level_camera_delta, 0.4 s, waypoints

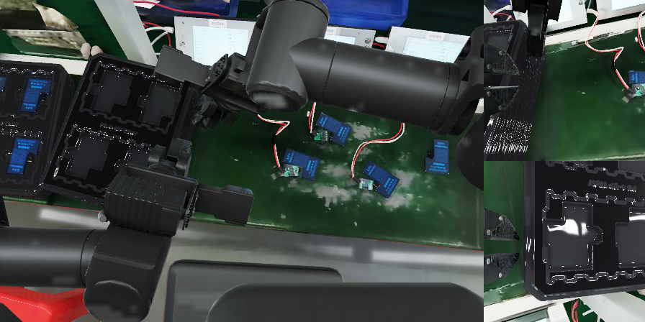R -79 744 280, -38 92 12, 27 -2 96, 17. L -105 679 174, 2 88 47, -25 46 -85, 17. Camera 844, 0 97 23, 100 0 0

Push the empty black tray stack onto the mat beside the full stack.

R501500510499500500498 L495557494505496503499
